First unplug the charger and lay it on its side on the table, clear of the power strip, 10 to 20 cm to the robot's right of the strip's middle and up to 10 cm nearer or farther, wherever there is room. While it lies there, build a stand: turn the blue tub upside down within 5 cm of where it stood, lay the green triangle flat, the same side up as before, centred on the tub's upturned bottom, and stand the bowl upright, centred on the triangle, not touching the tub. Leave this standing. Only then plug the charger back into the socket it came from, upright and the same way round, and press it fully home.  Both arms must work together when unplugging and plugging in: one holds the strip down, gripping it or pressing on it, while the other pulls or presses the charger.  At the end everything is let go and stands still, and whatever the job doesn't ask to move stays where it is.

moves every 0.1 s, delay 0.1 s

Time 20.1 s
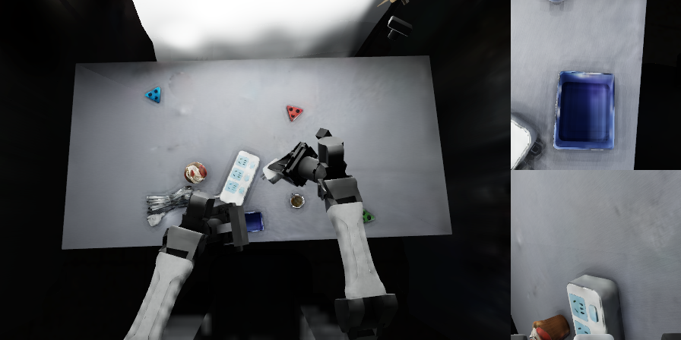C581 R510704284439569539553572455025 L478712241553585504516494401073

R515513505478522505490 L508482511507504496500
R515513506479523505490 L508482511507503496500
R516513506479523505490 L506484508505503496500
R516514505478524505490 L504489505504502497500
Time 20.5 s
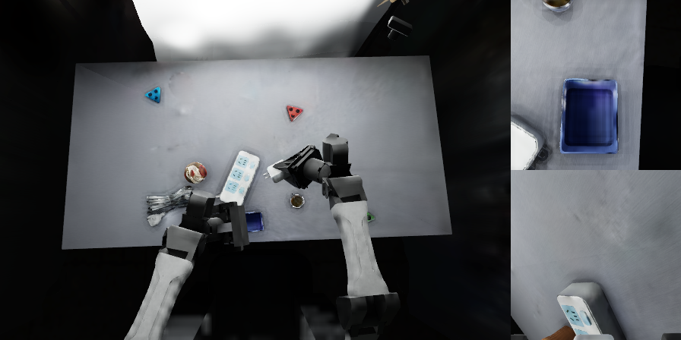C581 R514705284444574536539563433025 L480710243555583505514497401073

R517514505479524505490 L503491503503501498500
R517514505479524504490 L500494501
R517515504479524504490 L500495502
R518515505479524504490 L500495502
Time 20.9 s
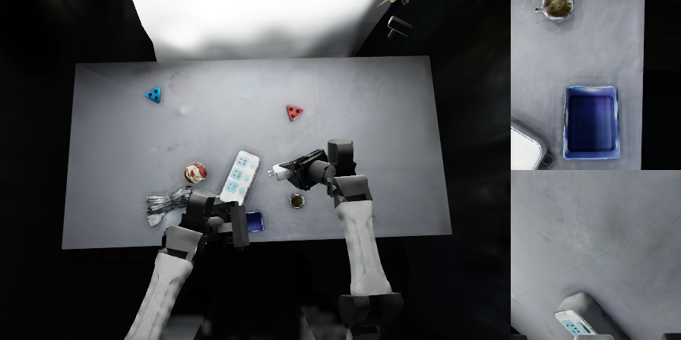C581 R518706284448579533522550416025 L480710243556582506513498401073

R518515505480524504490 L499495502
R519515505480525504490 L499495501
R519515504481524503490 L499495501
R518515504483522502490 L499496501
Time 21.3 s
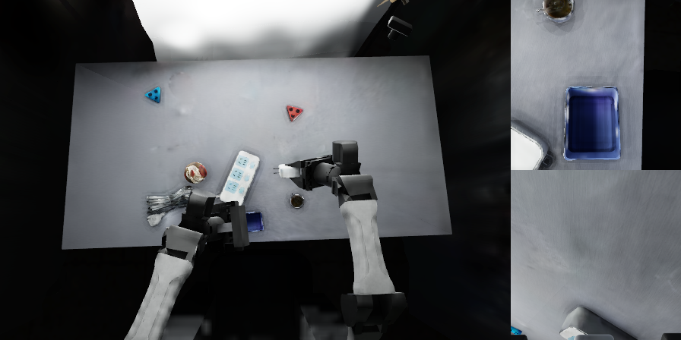C581 R522707285452583529502534406025 L480709243556582506513499401073

R515514504485519502490 L499497501
R514513504487517502490 L499499500
R514513503487517502490
R515514502487516501490
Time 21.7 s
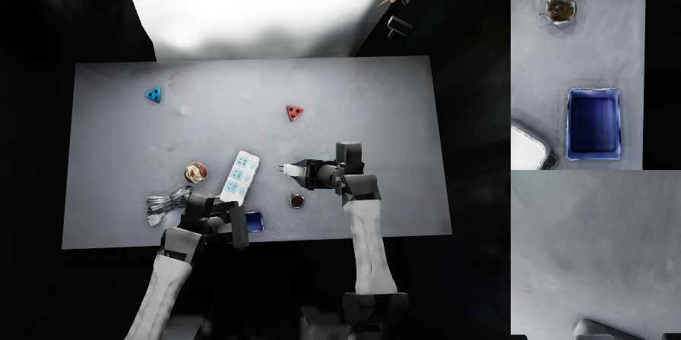C581 R525708285455585527487523404025 L480708243557582507513500401073

R514514502488515501490
R511513503492511501490
R508512503494508500490
R506512501495505500490
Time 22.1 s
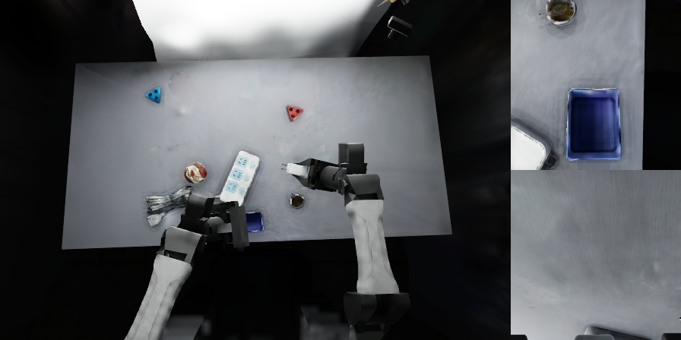C581 R527709285457586526478517404025 L480708243557582507513500401073

R506512501496504500490
R505512501496504500490
R505512500496503500490
R505511500496503500490
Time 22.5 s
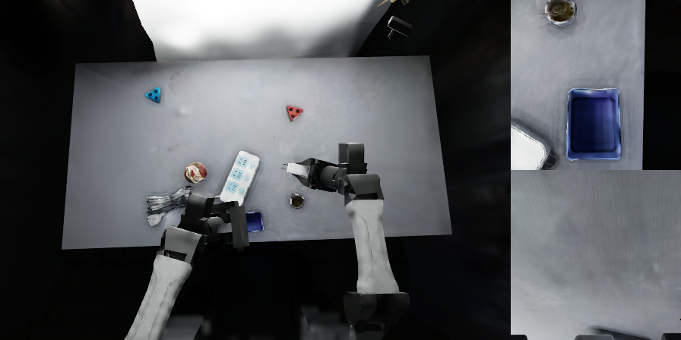C581 R527710286457587525476516404025 L481708243557582507513500401073

R504507500498502500490
R502502501
hold
R499498500
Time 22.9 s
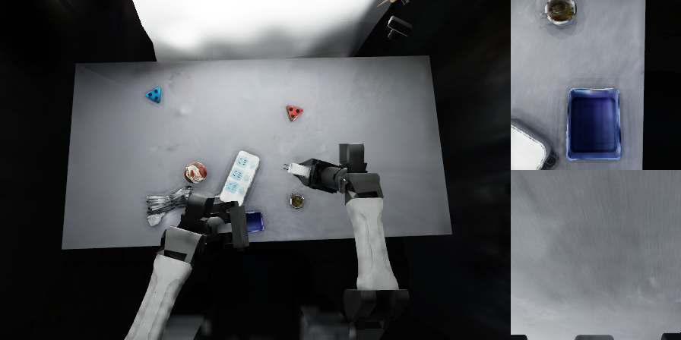C581 R529712285458588523474513404025 L481708243557582507513500401073

R499498500
hold
hold
hold
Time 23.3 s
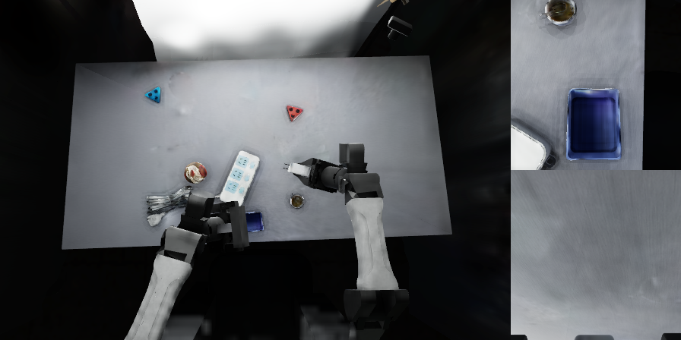C581 R529712286458587524474514404025 L481708243557582507513500401073

hold
R499499498
R499499498
R499498499
R499496500
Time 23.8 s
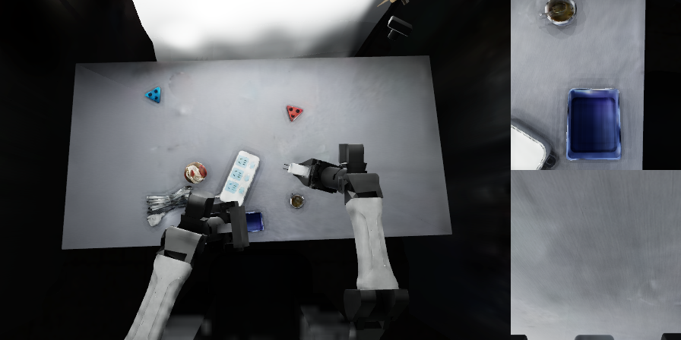C581 R529713285458588523474513404025 L481708243557582507513500401073

R499496500
R499495500
R499496500
R499496500
R499496500
R503505499496504500490
R506512498492507500490
R506512498492507500490
R506517499492506500490
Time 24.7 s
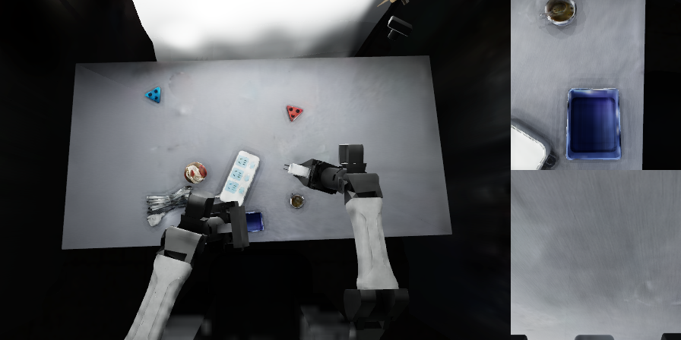C581 R529714285458588521471509405025 L480708243557582507513500401073

R505521500494504500490
R505524500494503500490
R505527499494502499490
R505530499493502499490
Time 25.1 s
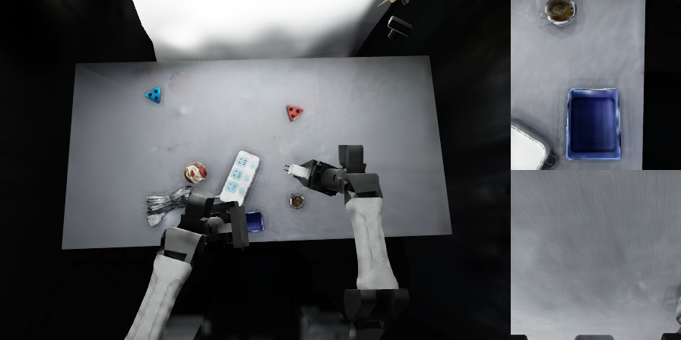C581 R529714284458588521469507405025 L480708243557582507513500401073

R504533498493502499490
R504533498493502499490
R504531498493502499490
R504530498494502500490
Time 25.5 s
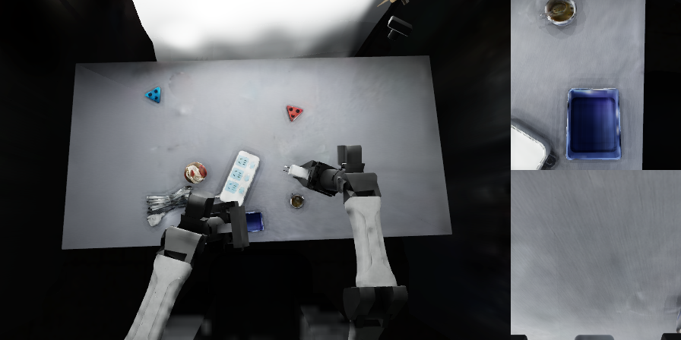C581 R529716284458589519469506405025 L480708243557582507513500401073

R504528499494502500490
R504526499494501499490
R504526498494501499490
R504524499495501499490
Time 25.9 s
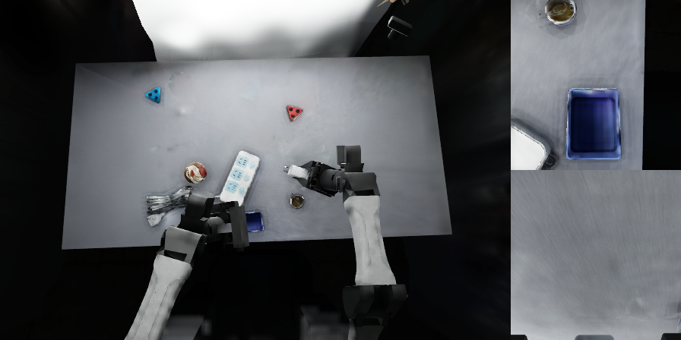C581 R529719284458589517469504405025 L480708243557582507513500401073

R504520500496501500490
R504515500497501500490
R504509501
R502503501
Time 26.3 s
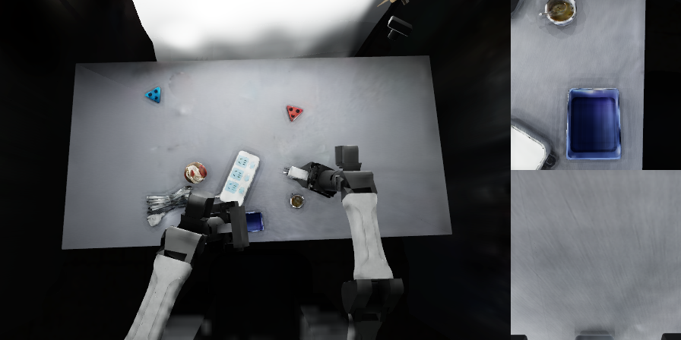C581 R530723284458590515468501405025 L480708243557582507513500401073

R501503500
R500503499
R500503499
R500503499
R501503499
R500503499
R500503499
R501503499
R501503499
R501503499
R500503499
R500503499
R500503499
R500503499
R500503499
R500503499
R500503499
R500499500 L515504504501500500500
R500496500501500499490 L529507508503500499500
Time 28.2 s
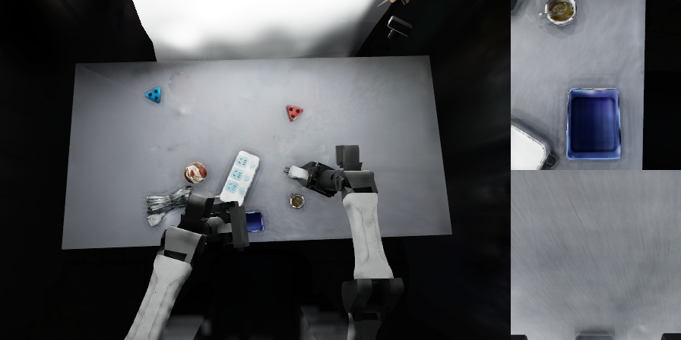C581 R530723284458590515468501405025 L481708244556582507513500401073

R500492501 L541510510504500498500
R500492501 L531513504
R500492501502500500527 L529520502497498500500
R500492501502500500527 L532526504498498500500
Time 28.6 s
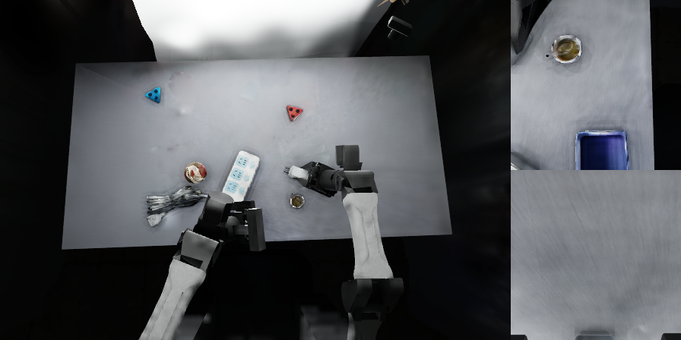C581 R530723284458590515468501405026 L493705246560579513510508401073

R500493501501500500525 L531528505498497500500
R499492501 L521529498495498501500
R499491501 L509529497493498502500
R499476503505500500500 L501531499493498503500
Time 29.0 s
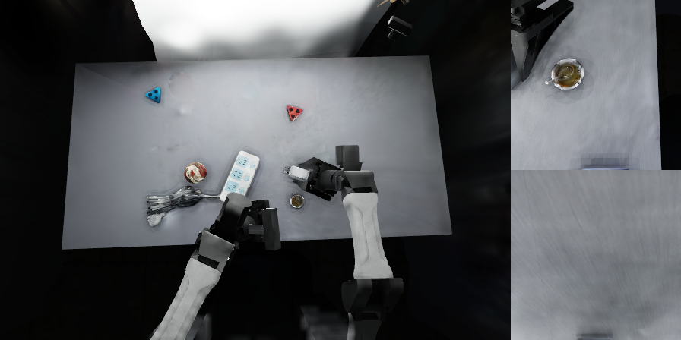C581 R530723284459590515468501405052 L501708247560578514511510401073

R499461506508500500500 L499533499493498503500
R499456506509500500500 L499532498493499503500
R499442507512500501500 L499534498493499503500
R499430507514500501500 L499536497492499503500
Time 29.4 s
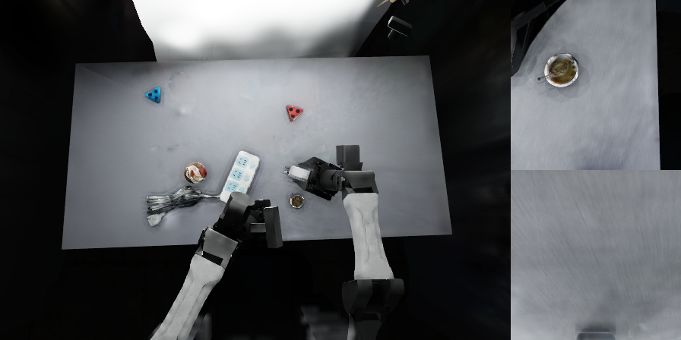C581 R530720284459590517468503405052 L501712247559580512511507401073

R499434506514500501500 L499534497493499503500
R498437504513500500522 L499531497493499503500
R498445502512500500522 L499527497494499502500
R498451502511499500510 L499526498494499502500
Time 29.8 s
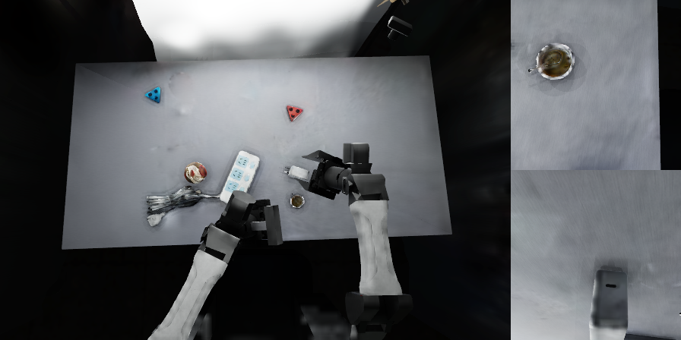C581 R530706286459587527467513406076 L501715247558581510512504401073

R498454501511499500500 L499526497494499502500
R497461501509499500500 L499525497495499502500
R495463503513498497500 L499524497495499502500
R492466505516497496500 L499523497495500502500
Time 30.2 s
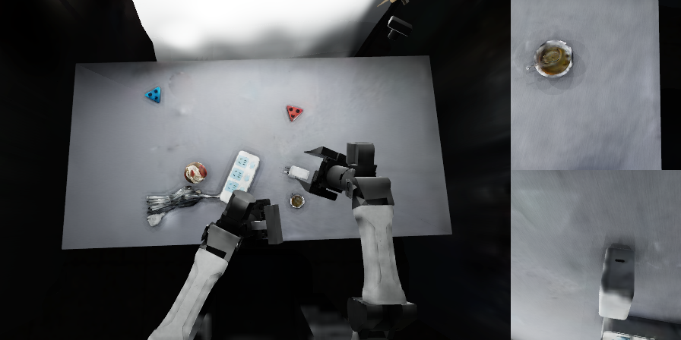C581 R531701287460586531467518407074 L501716247558581510512504401073

R492468504516497494500 L499523497495500502500
R491471500513497495500 L499523497495500502500
R488473499513496494500 L499522497495500502500
R488475499514495494500 L499518497496500501500
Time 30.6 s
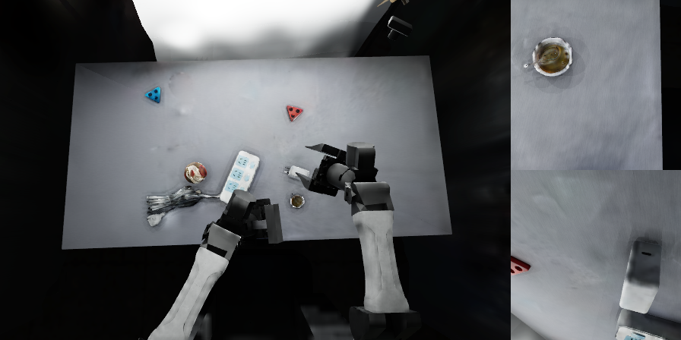C581 R530697290464583542468532411074 L501720246557582508512501401073

R488474499515495493500 L500510499
R489474498514495494500 L500503500
R491474497511496495500
R493475496508496497500
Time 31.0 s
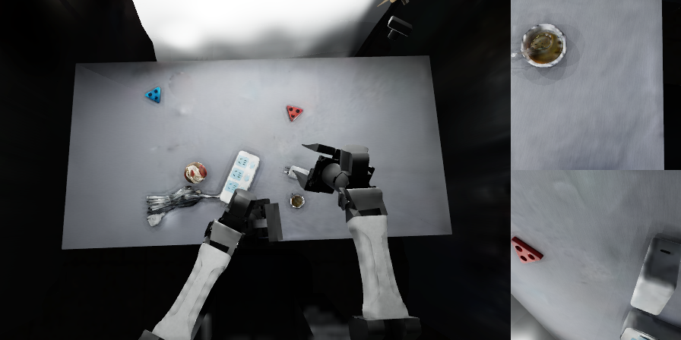C581 R528697291467580549472542413074 L500722246556582507512500401073

R494476496506497498500
R494476496506497498500
R493476496506497499500
R493476496506497499500
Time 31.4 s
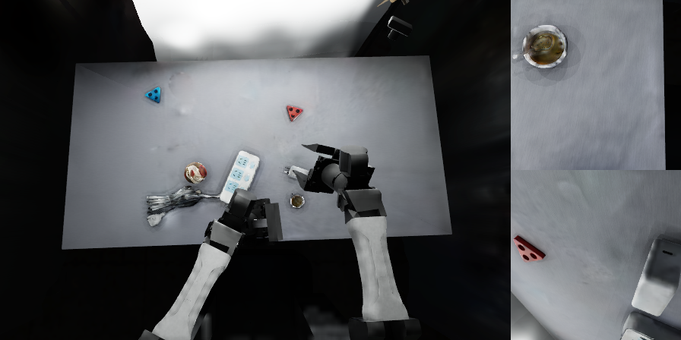C581 R528697291468581550473542414074 L501722246556582507512500401073

R493478497506497499500
R496485498504498500500
R499496499
R501504499
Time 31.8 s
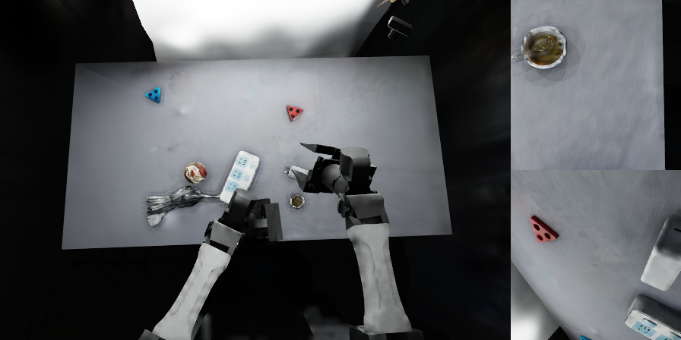C581 R526689291467577554476548416074 L501722246557582507512500401073

R501506500
R500504500
R500503501
R500503501
R500503501
R500503501
R500503501
R500503501
R500503500
R499503500
R499503500
R500503500
R500503500
R499503500
R499503500
R500503500 L500501499500500501460
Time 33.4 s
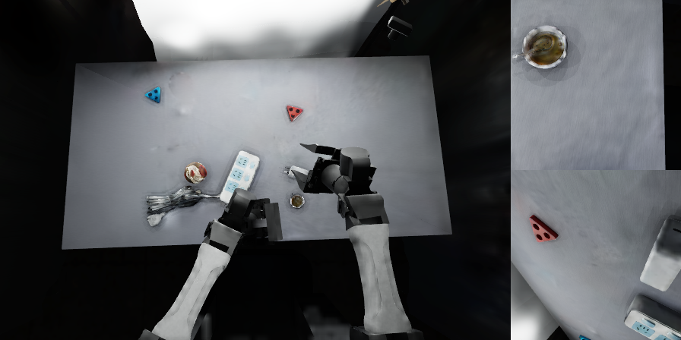C581 R526690290467578554476548416074 L501722246557582507512500401073

R500503500 L500501499500500501460
R500503500 L500501499500500501460
R500502500 L500501499500500501460
L499501499500500501460
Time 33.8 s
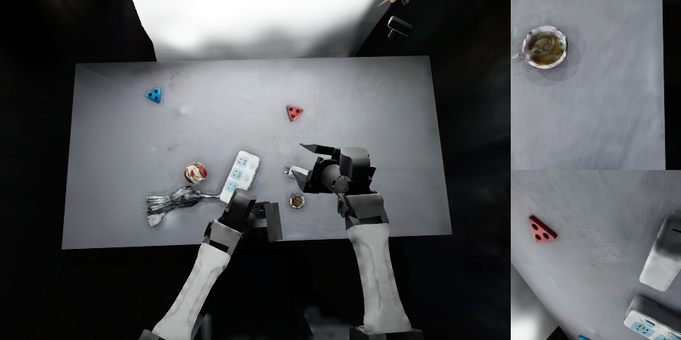C581 R526690290466578553476547415074 L501722246557582507512500401055

L499501499500500500460
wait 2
L501486501503500499490
L502471504506500497490
L502464505508500497490
L504450507510497494490
L507437510512495490490
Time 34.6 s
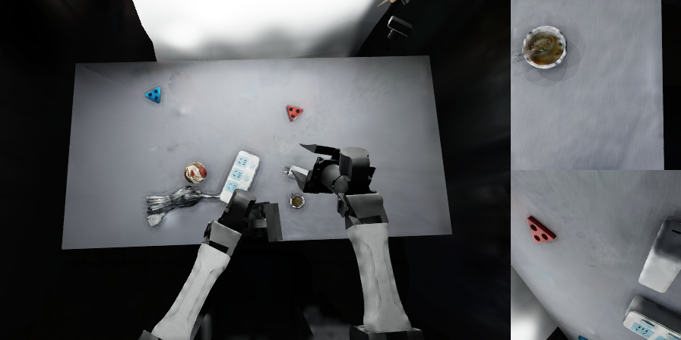C581 R526691290466578553476547415074 L501720246557582508512501401055

L510441513508490486490
L511452512503486483490
L511465508496484481490
L509472504491484480490
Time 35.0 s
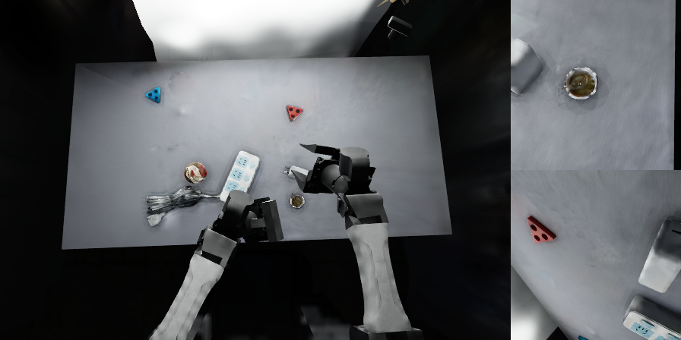C581 R526691290466578553476547415074 L504710251566572521525505403055

L510469503489485479490
L512465503489485478490
L512464502489486477490
L512465500487487477490
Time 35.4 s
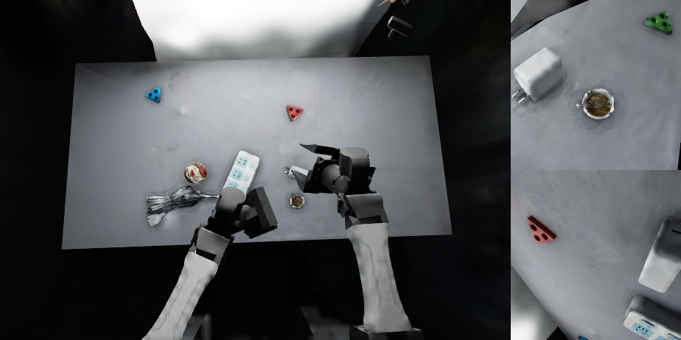C581 R526691290466578553476547415074 L507707255575561526540490409055

L510464498486489477490
L509462499486490477490
L508464497485491477490
L508465496483492477490
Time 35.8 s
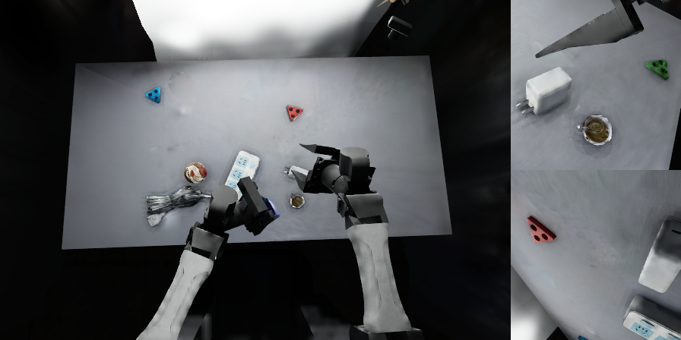C581 R526691290466578553476547415074 L510703256582549529548469418055

L506467494482493478490
L505469493481495478490
L503473491480496479490
L502475491479497480490
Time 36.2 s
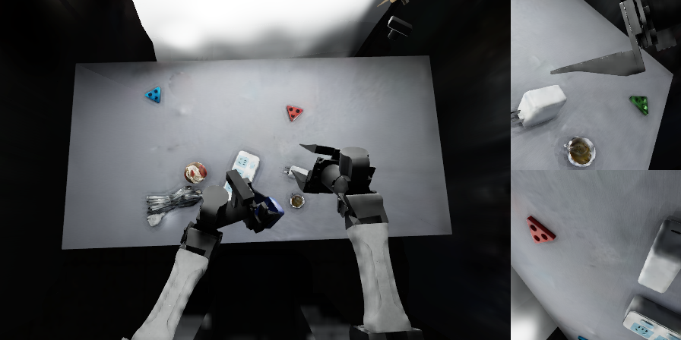C581 R526691290466578553476547415074 L511698257589535530545447428055

L501479489477498480490
L500481489476500481490
R494485500507499498500 L497486487474501482490
R489471500515498496500 L496489487474502483490
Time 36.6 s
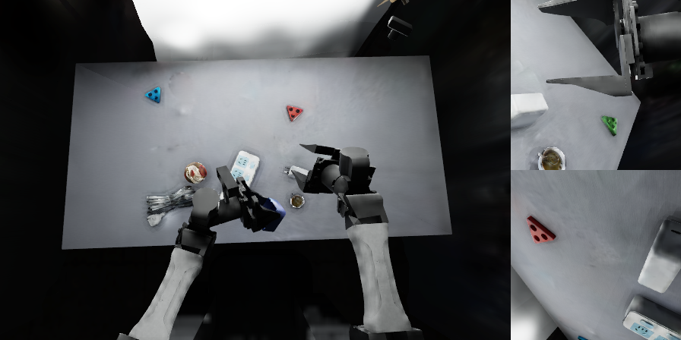C581 R526690291466577554476548416074 L512692256593522528535427441055

R490472498514498495500 L496493488479502488490
R485475491515498492500 L495493487478503488490
R482477493520498490500 L494490487479504487490
R480483488523498489500 L491489485476505486490
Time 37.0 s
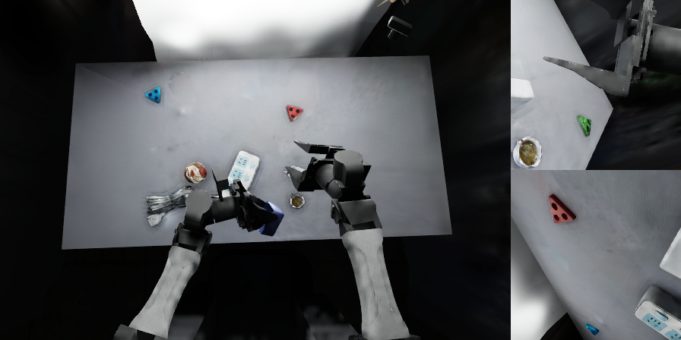C581 R520685292467568566480563425074 L510690253596514525524414455055

R479488484522498488500 L488490483473506486490
R482490478521500488500 L486489481472508487490
R484489476522501488500 L485488479470509488490
R486488470523503489500 L485487479472510490490
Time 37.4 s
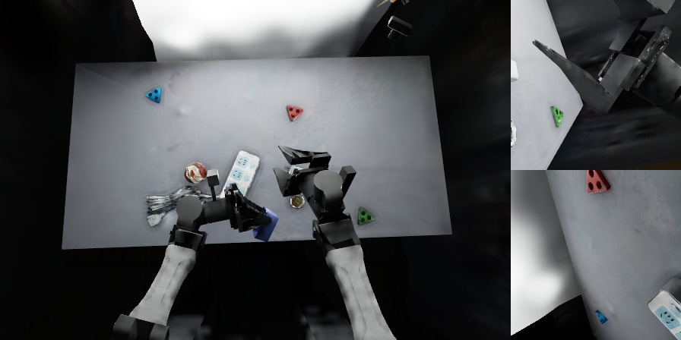C581 R511684287468551580489582443074 L506688250598505519509404474055

R488488466524504489500 L485487479473510492490
R492491460522505490500 L488489483479508494490
R496493457521506491500 L491492486484507496490
R503494469514506493500 L494495491489505498490
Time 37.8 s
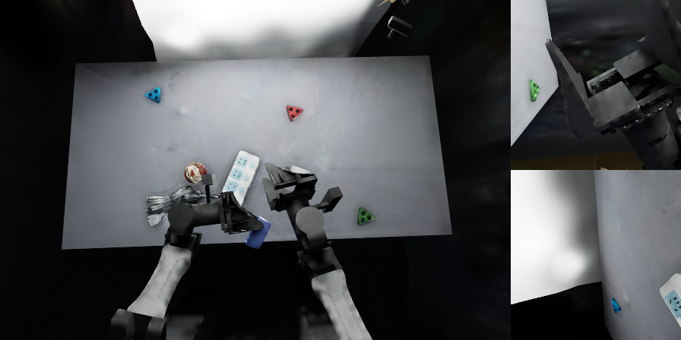C581 R503681276471529591495595468074 L503685245599500512501400494055

R506495468513506494500 L496497495493504499490
R507492463515506495500 L497497497497503499490
R507492464513506496500 L497497498
R507494461512505496500 L497497500
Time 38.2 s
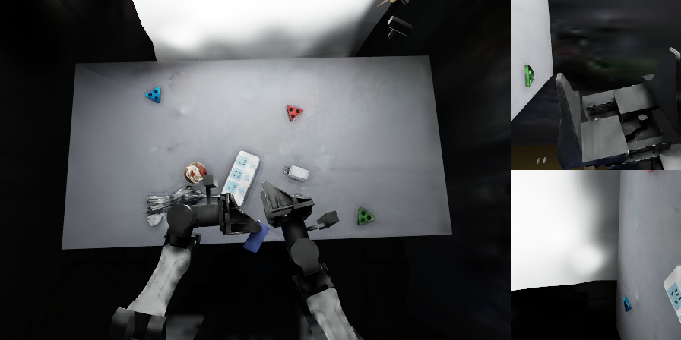C581 R504680267476516596497598483074 L502685242600500506500400500055

R507496457512504497500 L498497505
R505498455511503498500 L498497507501497500490
R504497468507503498500 L500497506
R506499474505503498500 L501497503
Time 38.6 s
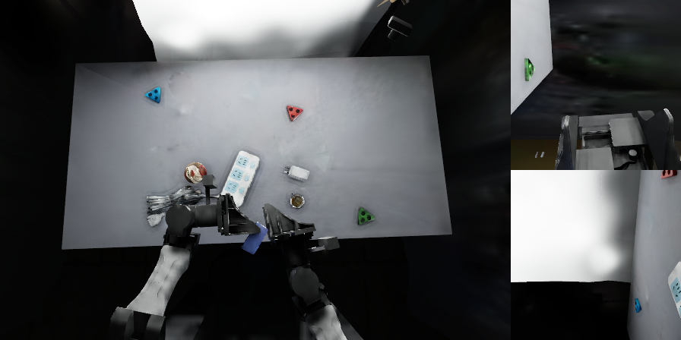C581 R505681256480506598498600494074 L501685243600500507500400501055

R506501476504502498500 L501497503
R505503476504502498500 L501497502
R505503479503501498500 L501497500
R505501482503501498500 L501497500
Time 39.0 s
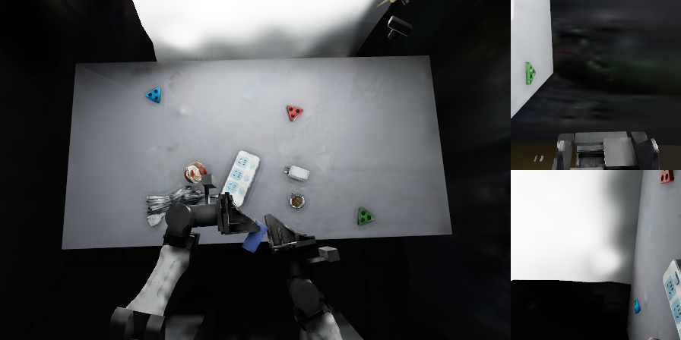C581 R506683250480503598499600497074 L502685244600500509500400502055

R506501484503502498500 L501497499
R506498488503502499500 L501497498
R506499488502503499500 L501499498
R508500488502503499500 L500499498
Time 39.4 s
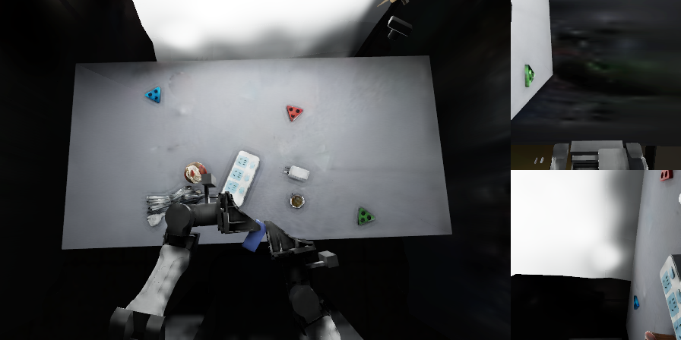C581 R506683248480501598500600498074 L502684244600500509500400501055

R508501486502503499500 L500499498
R509500488502503499500 L500499498
R507499491501502499500 L500499498
R507498493
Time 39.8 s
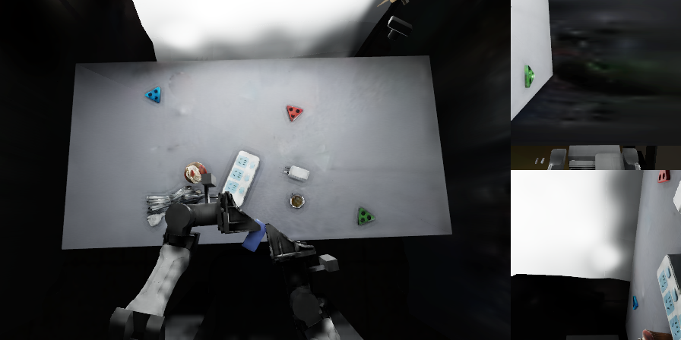C581 R506685246480501598500600499074 L502684244600500509500400500055

R506497494
R506497494
R506497494
R505495495
